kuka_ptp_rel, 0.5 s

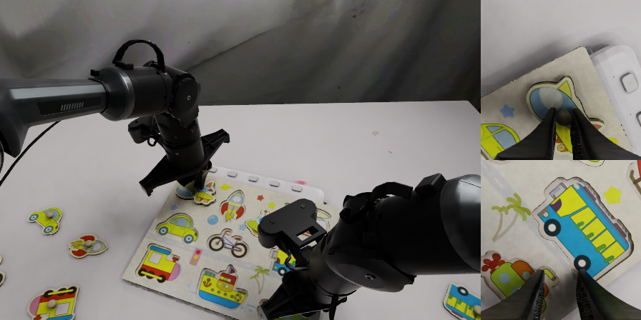R joints 44 93 -36 -22 22 34, 226 -114 28, 27 11 -96, 49 -87 4, 26. L joints -25 130 -100 4 58 -75, 409 62 52, 15 -1 -99, 65 -75 11, 11. Camera 6 -37 477, 74 3 -67, 1 -100 -3

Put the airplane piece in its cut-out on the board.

R: GRIP(26.2)
L: PTP_REL {A1 -0.13, A2 0.47, A3 0.87, A4 0.07, A5 -1.32, A6 -0.24}
L: GRIP(0.0)
